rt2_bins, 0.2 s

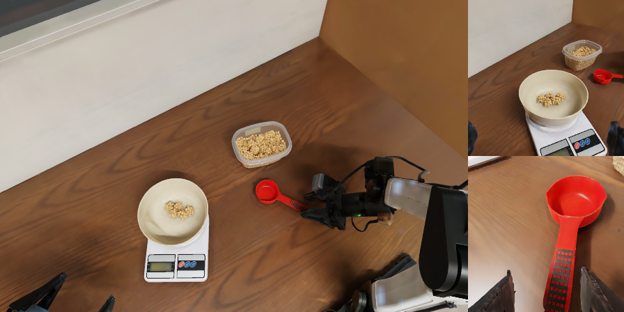R 257 -304 61, 57 59 -57, 66 -74 -12, 43. L 311 173 262, 55 -80 -24, -82 -57 0, 88. Camera 146 -7 792, 40 -27 -88, -55 -84 0

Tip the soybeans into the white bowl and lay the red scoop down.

0 120 121 149 128 128 129 131 128 128 128 128 128 128 4
